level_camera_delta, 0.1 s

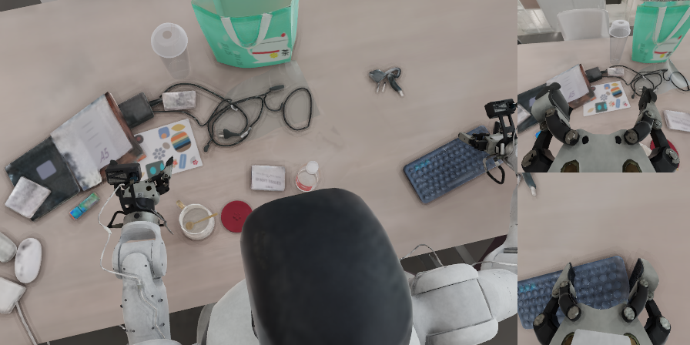R 604 1310 429, -26 75 61, 96 15 22, 101. L -270 1116 297, -9 27 96, 99 -1 10, 120. Camera 1332, 0 97 23, 100 0 0

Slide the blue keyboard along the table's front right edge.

R489507489498499500499
